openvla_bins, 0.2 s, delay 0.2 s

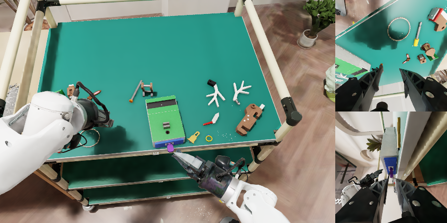R 28 126 769, -83 -50 24, -7 52 85, 20. L -195 -4 743, 10 -10 99, -95 -31 7, 41. Camera 746, 1 -51 -86

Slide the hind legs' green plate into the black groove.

128 128 128 128 128 128 59 108 125 132 134 119 105 126
